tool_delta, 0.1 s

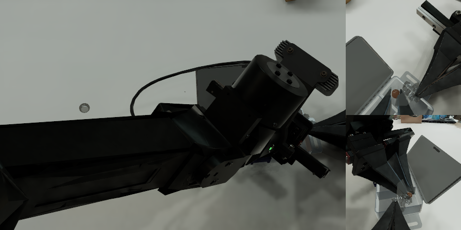R 180 665 351, -97 22 8, 8 0 100, 0. L 149 664 365, 51 68 52, 72 0 -70, 10. Camera 695, 0 87 49, 100 0 0

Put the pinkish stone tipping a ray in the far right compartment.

R487497500501493501500 L500500500500500500515
